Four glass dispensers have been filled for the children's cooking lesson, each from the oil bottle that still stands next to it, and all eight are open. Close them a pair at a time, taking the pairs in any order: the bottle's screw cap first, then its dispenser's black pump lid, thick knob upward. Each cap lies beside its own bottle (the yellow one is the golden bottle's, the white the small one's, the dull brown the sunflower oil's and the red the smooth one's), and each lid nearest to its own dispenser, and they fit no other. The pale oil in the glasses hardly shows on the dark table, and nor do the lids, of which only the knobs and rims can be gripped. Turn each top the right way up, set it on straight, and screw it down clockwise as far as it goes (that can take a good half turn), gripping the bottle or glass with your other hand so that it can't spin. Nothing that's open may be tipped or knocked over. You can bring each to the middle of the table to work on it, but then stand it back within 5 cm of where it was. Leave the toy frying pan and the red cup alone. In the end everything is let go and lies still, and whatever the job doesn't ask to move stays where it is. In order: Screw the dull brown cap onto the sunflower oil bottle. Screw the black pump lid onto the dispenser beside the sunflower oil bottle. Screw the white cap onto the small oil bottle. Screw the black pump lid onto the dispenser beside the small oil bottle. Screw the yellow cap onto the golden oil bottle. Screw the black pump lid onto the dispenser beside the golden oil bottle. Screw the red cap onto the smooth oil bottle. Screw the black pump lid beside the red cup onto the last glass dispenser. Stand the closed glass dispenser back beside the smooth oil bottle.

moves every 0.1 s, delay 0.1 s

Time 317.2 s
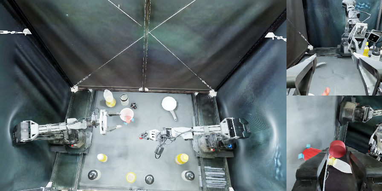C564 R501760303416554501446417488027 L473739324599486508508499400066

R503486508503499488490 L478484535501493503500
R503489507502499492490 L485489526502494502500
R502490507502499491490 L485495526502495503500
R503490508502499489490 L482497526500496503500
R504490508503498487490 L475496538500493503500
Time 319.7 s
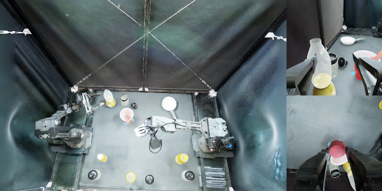C564 R508747306482598499408483463027 L435762370594499535535501406066

R505492507501498491490 L488521514498497500500
R505493506501498493490 L489516512498497500500
R504494507501500496490 L493510508
R504494506500500497490 L495508509
R504493506500500497490 L498507509
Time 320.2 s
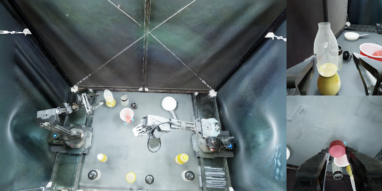C564 R509745306493600500408493461027 L432769373593501537537499407066

R504493506500500496490 L499507509
R504494506500499496490 L499507509500498500500
R505493507500499496490 L501507508
R505494507501500496490 L501507508
R505494507501500497490 L501506507500499501500
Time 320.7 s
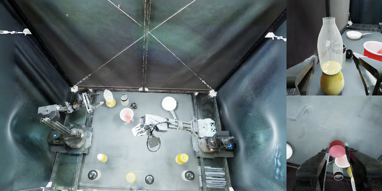C564 R509744307498600499409498459027 L432772376592501538538500408066

R504494506 L500504505
R503495505 L499502504
R503495505 L499502503
R503496505 L499502503
R503497505 L499502503
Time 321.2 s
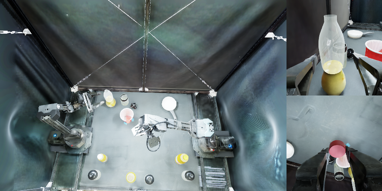C564 R510744307500600500409500458027 L432773377592501539539500408066

R502497503 L499501503
R501498502
R501498500
R501498499
R501498500
R501498500
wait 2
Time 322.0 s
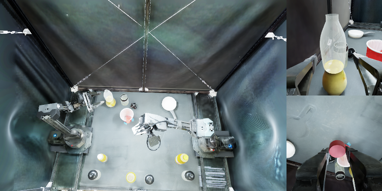C564 R510743308500600500409500459027 L432773378592501539539500408066

hold
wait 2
L507500505
L513500511
L521500512
L523500511
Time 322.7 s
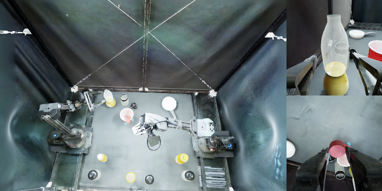C564 R510743308500600500409500459027 L435773380592502539539501408066

L521500510
L518500509
L512500507
L508500505
L503499503
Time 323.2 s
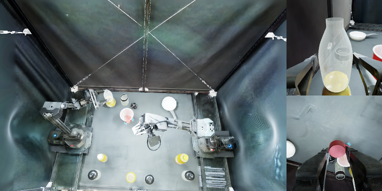C564 R510743308500600500409500459027 L443773383592502539539500408066

L501499501
L500499501500499499477
L500499501500499499477
L500499500500500500482
L500500500500500500482
